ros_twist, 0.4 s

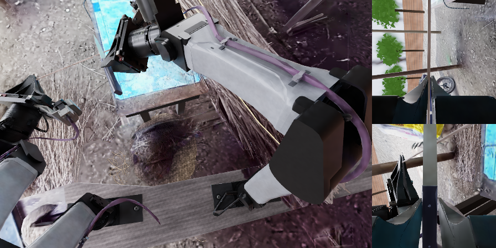R 353 137 160, 31 80 -52, 1 -55 -84, 21. L 347 335 125, 96 -25 -15, -18 -9 -98, 3. Camera 63 6 532, 30 -10 -95, -12 -99 6

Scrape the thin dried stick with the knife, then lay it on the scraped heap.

right_twist: {linear: {x: 0.004, y: -0.031, z: -0.048}, angular: {x: -0.01, y: -0.01, z: 0.00}}
right_gripper: {position: 0.000}
left_twist: {linear: {x: 0.000, y: -0.002, z: 0.000}, angular: {x: 0.00, y: 0.00, z: 0.00}}
left_gripper: {position: 0.000}
